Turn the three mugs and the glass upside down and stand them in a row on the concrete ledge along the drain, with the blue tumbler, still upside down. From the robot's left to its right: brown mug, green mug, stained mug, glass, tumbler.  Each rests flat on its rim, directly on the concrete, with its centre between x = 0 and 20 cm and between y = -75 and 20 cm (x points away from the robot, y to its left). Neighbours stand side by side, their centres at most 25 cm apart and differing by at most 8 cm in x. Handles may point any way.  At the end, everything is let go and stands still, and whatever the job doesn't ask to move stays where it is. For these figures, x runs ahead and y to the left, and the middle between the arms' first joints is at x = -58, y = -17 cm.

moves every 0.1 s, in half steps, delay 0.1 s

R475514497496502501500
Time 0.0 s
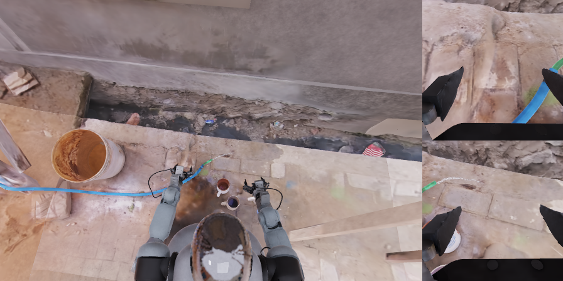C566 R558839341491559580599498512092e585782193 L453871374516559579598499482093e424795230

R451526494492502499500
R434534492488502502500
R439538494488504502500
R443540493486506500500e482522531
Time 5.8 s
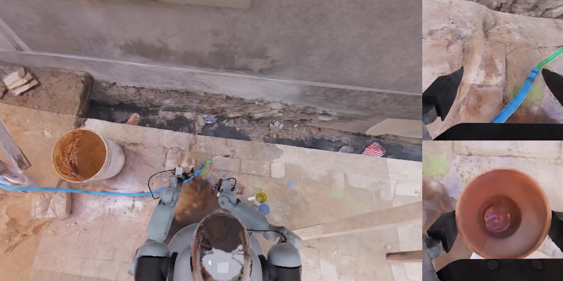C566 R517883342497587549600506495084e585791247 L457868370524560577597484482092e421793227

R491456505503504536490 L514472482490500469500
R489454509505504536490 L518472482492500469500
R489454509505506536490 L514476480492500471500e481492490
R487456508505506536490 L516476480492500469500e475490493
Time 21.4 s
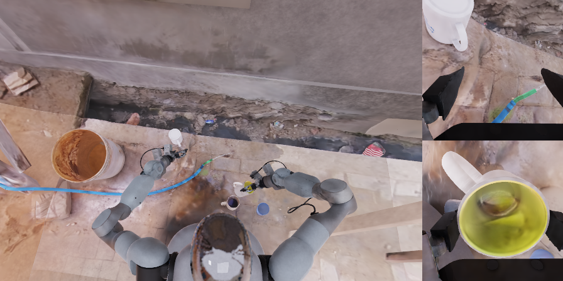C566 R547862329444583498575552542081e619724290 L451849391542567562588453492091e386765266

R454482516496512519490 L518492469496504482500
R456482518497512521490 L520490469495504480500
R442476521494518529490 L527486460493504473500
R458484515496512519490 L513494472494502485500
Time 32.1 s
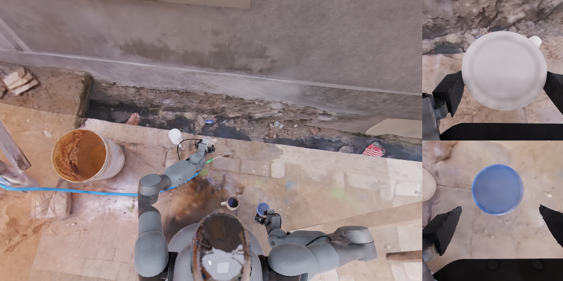C566 R579873293503586550600499496092e635738250 L490867411517571569595507470081e425761305

R504502499 L493496505
L495498505
hold
hold
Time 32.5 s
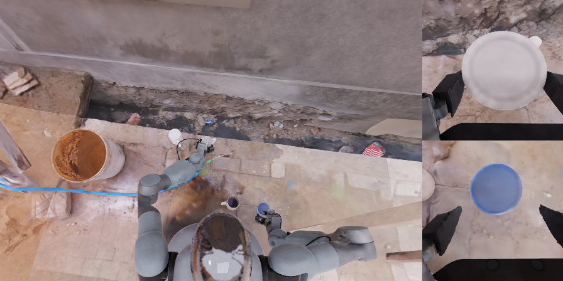C566 R579873293503586550600499496092e635738250 L489867412516570569595508470081e425761305

hold
hold
R498512514 L502512500
R494524531 L502524500
R495530539 L498532496
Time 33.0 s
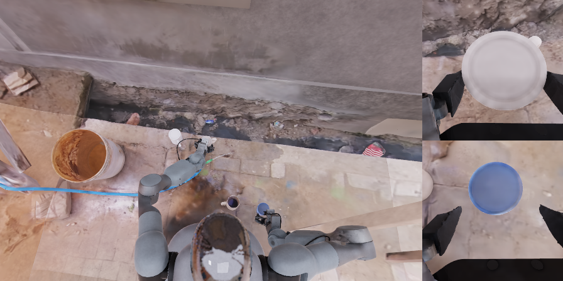C566 R579875294503587549600499496092e635739251 L489868412516570569595508470081e426761305

R498530533 L494530497
R503528522 L494524501
R502524518 L496520501
R502518514 L496516499
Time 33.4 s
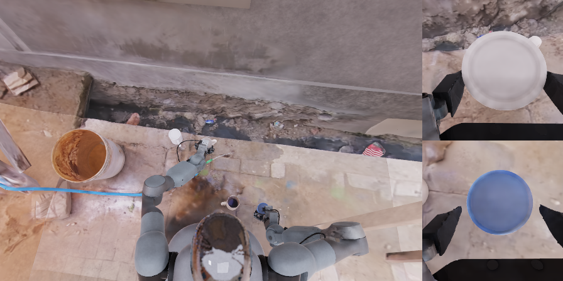C566 R579881299503587550600499496092e632744254 L489873412516570569595508470081e430764305

R500514512 L496514499
R497512510 L498512498
R499512508 L498512498
R499514508 L498512498
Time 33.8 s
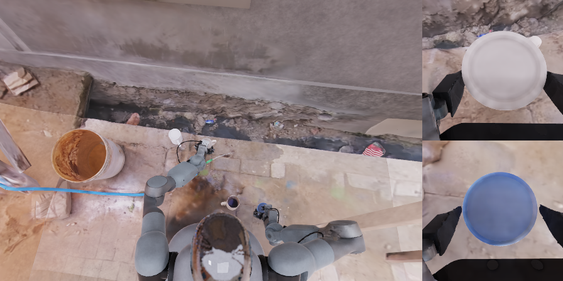C566 R579884301503587550600498496092e631746255 L489875412516570569595508470081e432765304

R499512508 L496510499
R497504506 L498508498500500500514
R499500504 L498506498500500500512
L500504498500500500510
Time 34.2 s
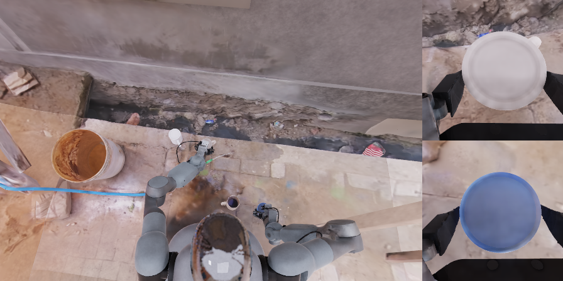C566 R579886302503587550600498496092e630747256 L489876412516570570595508470084e433766304

L498506496
L497506494
L498504496
L499504496
L499504496
hold
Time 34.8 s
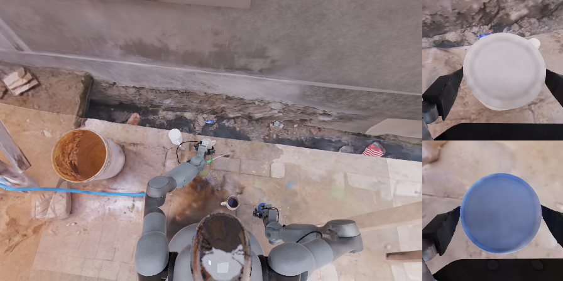C566 R579886302503587550600499496092e630747256 L489877412516570570595508470091e433766304

hold
hold
hold
R500500500500500500460
R500500500500500500460
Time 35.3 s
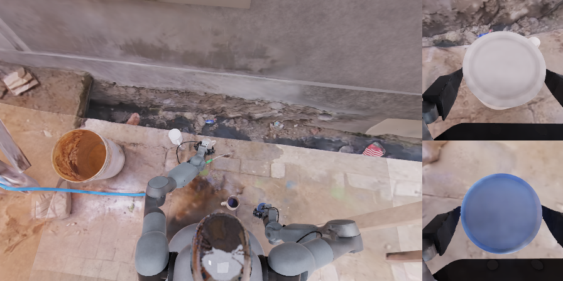C566 R579886302503586550600499496088e630747256 L489877412516570570595508470091e433766304

R500500500500500500460
R500500500500500500460
R500466500500500500460 L496468482
R500434500500500500460 L491438465
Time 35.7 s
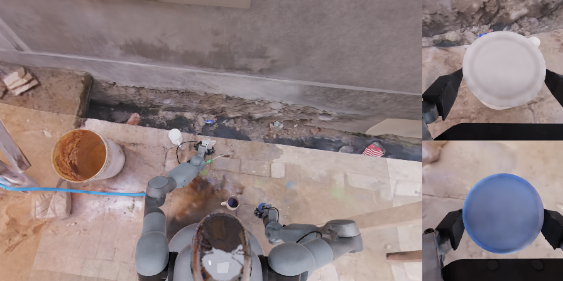C566 R579885302503587550600499496075e631746256 L488876411516570570595508470091e431765304

R504418528 L505426443499500496500
R505418552 L522428421498500496500
R509438569 L531462413494500497500
R509464567 L537488423491500495500e472514473
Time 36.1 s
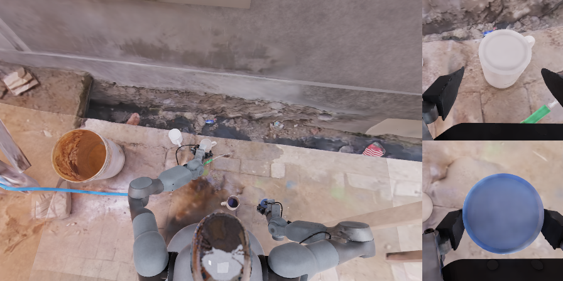C566 R581871308504587549600498496075e635737253 L485864399513571569596509473091e415760301

R512478561e503492496 L529504428490498497500e485522474
R518482566e501498496 L519508431490494497500
R518486566 L522506433492494497500
R518490560 L520506437492496499500
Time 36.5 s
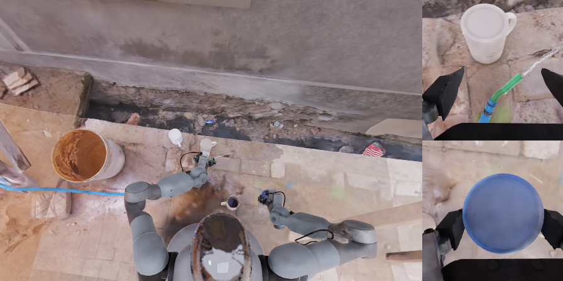C566 R583866321503587549600499496075e636735253 L490865384512576564597506475091e411763297

R516490564 L520508435490496499500
R518490566 L520506433490496497500
R518490560 L519506441492496497500
R516490560 L517506441492496499500e499522476
